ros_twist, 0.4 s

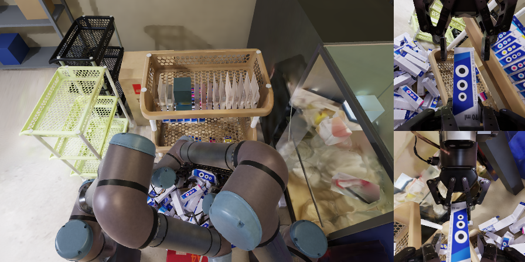R 299 -23 55, 22 -75 -63, -67 35 -66, 63. L 296 -99 18, 73 32 -60, 68 -36 64, 41. Camera -114 -22 1028, 56 0 -83, -1 -100 -1

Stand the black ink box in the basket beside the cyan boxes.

right_twist: {linear: {x: -0.001, y: 0.003, z: 0.019}, angular: {x: 0.00, y: 0.00, z: 0.00}}
right_gripper: {position: 0.063}
left_twist: {linear: {x: 0.002, y: -0.009, z: 0.010}, angular: {x: 0.00, y: 0.00, z: 0.00}}
left_gripper: {position: 0.001}
